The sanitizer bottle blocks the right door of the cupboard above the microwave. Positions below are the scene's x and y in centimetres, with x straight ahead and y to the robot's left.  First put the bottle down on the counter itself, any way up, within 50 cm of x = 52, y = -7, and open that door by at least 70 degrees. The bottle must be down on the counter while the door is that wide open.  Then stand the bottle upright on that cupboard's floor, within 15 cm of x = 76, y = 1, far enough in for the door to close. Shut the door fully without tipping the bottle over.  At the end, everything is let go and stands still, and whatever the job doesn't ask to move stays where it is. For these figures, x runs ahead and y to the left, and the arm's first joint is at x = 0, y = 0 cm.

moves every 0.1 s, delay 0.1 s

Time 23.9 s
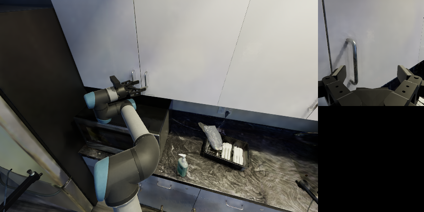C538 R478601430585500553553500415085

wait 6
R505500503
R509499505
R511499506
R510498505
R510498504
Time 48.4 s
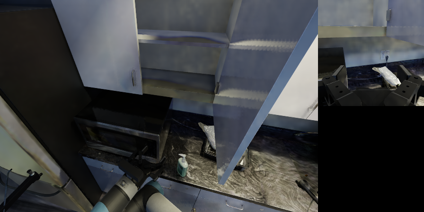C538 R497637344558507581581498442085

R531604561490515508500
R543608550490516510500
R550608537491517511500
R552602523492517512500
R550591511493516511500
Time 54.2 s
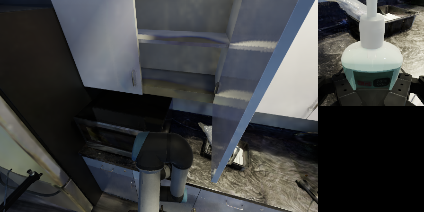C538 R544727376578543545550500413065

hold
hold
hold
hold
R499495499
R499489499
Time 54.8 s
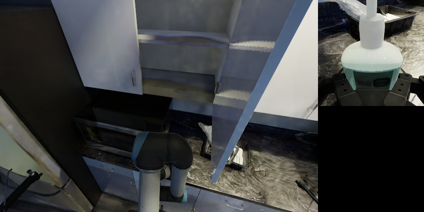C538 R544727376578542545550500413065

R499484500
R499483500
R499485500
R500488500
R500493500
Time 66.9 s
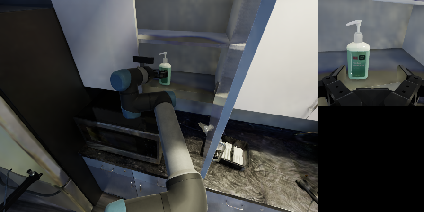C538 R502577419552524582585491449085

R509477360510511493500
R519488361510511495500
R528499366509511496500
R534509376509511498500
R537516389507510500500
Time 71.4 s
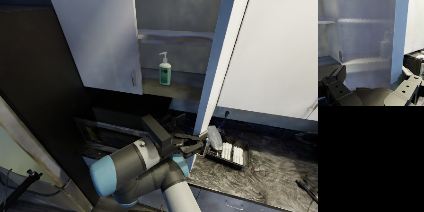C538 R529579329583500556556499417085

R485499508500496500500
R485498507500496501500
R485498507500496501500
R486499508501496500500
R486499508500496500500
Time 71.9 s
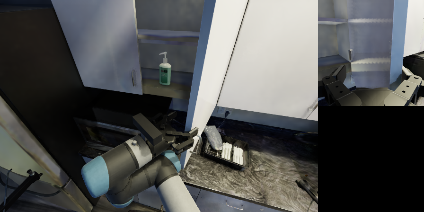C538 R522579332579500561561500421085

R486499509500497500500
R486498508500497500500
R486499509501497500500
R486499509500496500500
R486499510500496500500
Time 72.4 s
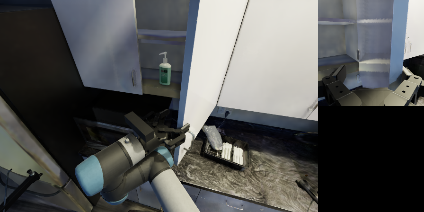C538 R516579336576500566566500424085

R486498509500496500500
R485499509501497501500
R486499509500497501500
R486499510500497500500
R487498510
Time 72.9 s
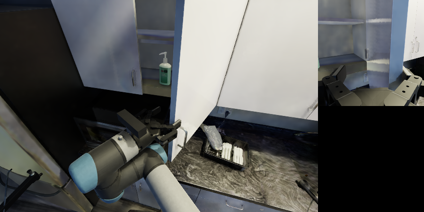C538 R510579340572500569569500428085

R486499511501497500500
R487499510
R487499510500497500500
R487498510500497500500
R487498511500497500500
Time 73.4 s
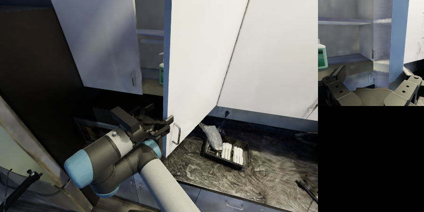C538 R504579345569500572572500431085

R487499511
R487499511500498500500
R488499511500497501500
R488498512500497501500
R488499512501497501500
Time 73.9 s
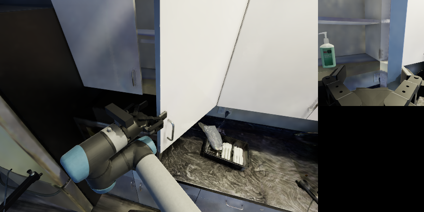C538 R498579350566501575575499434085

R487499512501497500500
R488499512
R488498512500497500500
R488499511
R488499512500497500500
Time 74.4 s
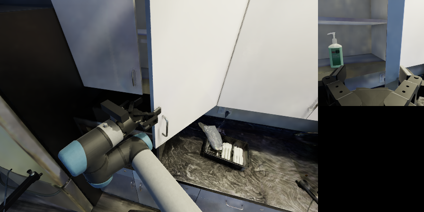C538 R493579355563500578578500437085

R488499513500497500500
R489498513500497500500
R489499513500497500500
R490499513
R490499513500497500500
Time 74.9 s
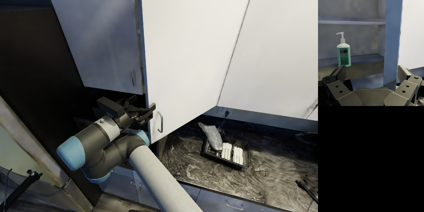C538 R488579361560500580580499440085

R490498513
R490499513501497501500
R490499514501497501500
R490499514500497500500
R491499515500497500500
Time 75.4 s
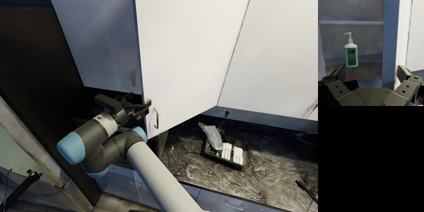C538 R483579367556500583583500444085

R491499515
R491499515500497501500
R491499515500497500500
R491499514500496500500
R492499514
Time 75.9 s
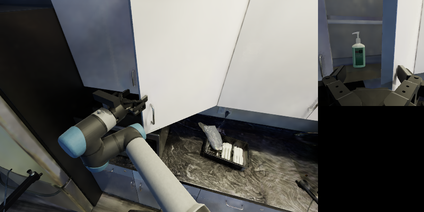C538 R479579373552501586586500448085

R492498515500497500500
R493499516501497500500
R493499516501497500500
R493499515500497501500
R493499515
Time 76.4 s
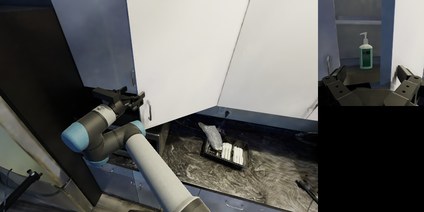C538 R475579380548500588588500452085

R493499515500497500500
R493499516501497500500
R493498516501497500500
R493498516500497501500
R494499516500497500500
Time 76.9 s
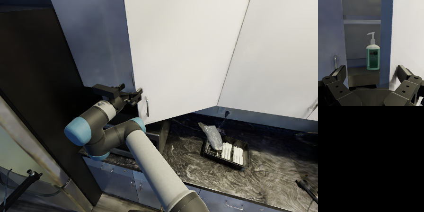C538 R472579387544500590590500456085

R495499516500497500500
R495499516500497500500
R495499516
R495499517500497500500
R495499517500497500500
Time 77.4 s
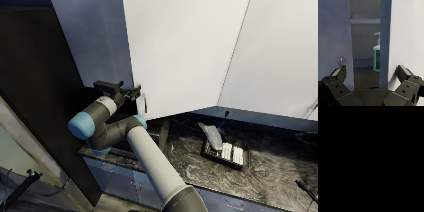C538 R469579393539501592592500461085

R495499516500497500500
R495499516500497500500
R496499517501497500500
R497499517501497501500
R497499517500497501500
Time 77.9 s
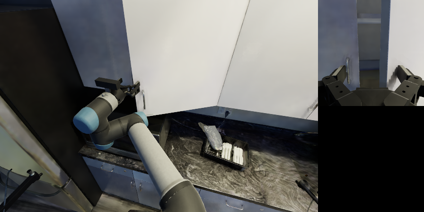C538 R467579401534500594594500466085

R497499517500497500500
R496499518500497500500
R496500518500497500500
R497499517500497500500
R498499517500497500500
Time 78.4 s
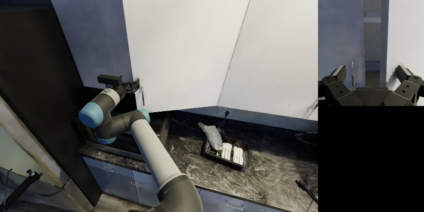C538 R465579408530501595595500470085

R498499517500497500500
R499500517500497500500
R499500517500497500500
R499499518500497500500
R498499518500497500500
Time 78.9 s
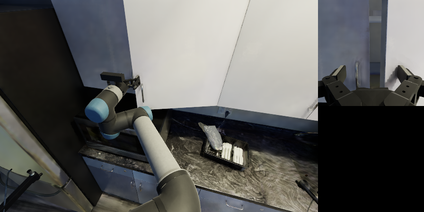C538 R464579415525501597597500475085

R499499518500497500500
R499500517500497501500
R500499517500497501500
R500500517
R501499518500498500500
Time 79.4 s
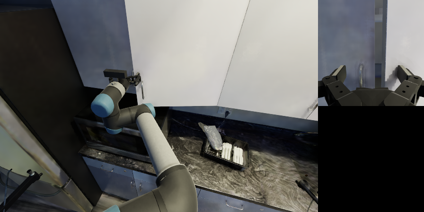C538 R464579423520501598598500480085

R501500518500498500500
R501499518500497500500
R501500518
R501500518500498500500
R501500517
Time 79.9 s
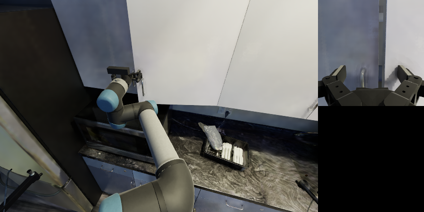C538 R464579430517501599599500483085

R502500517500498500500
R503500517
R503500518
R503499518
R503500517
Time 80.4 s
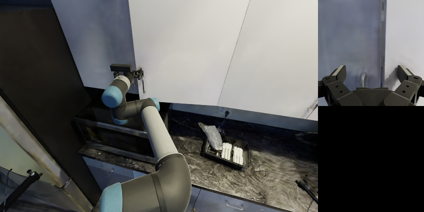C538 R465579437515501599599500485085

R503500515500499500500
R502500514
R502500513
R502500512
R502500510
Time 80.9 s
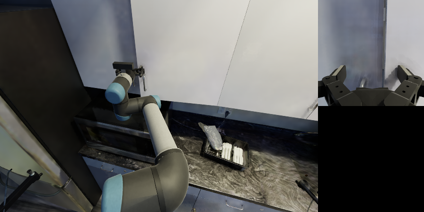C538 R466579444514501599599500486085

R503500509
R503500509
R503500509
R502500508500499500500
R502500507
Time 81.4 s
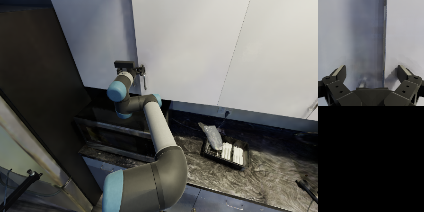C538 R466579447514501599599500486085

R502500506
R502500506
R502500506
R502500506
R502500505
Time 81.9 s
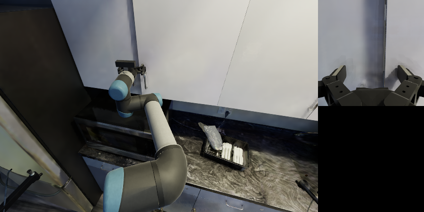C538 R467579449513500599599500487085

R502500504
R502500504
R502500504
R501500505
R501500505
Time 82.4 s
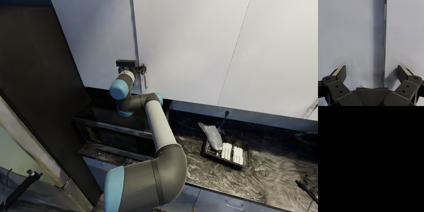C538 R467579450513500599599500487085

R502500505
R502500504
R502500504
R501500504
R502500504
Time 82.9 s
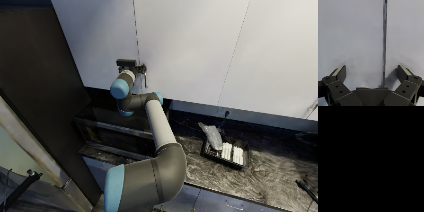C538 R467579452513500599599500487085

R501500503
R501500503
R501500502
R501500502
hold
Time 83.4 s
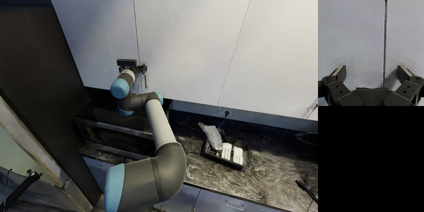C538 R468579452513500599599500487085

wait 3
R497499482
R491497441
R488498404
R492499408
R497499449
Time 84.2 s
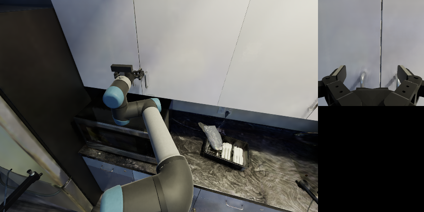C538 R464579427513501599599500487085

R500498485
R500498498
R500499498
R500499498
R500499498
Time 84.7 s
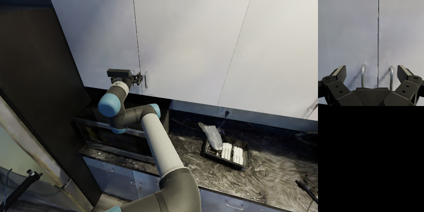C538 R464579423513501599599500487085

hold
hold
hold
hold
hold
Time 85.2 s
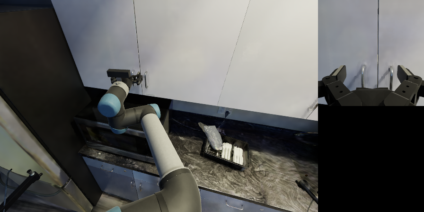C538 R464579423513501599599500487085

hold
hold
hold
hold
hold
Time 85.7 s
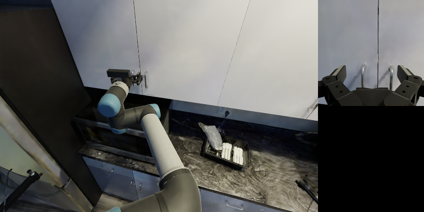C538 R464579423513501599599500487085

done
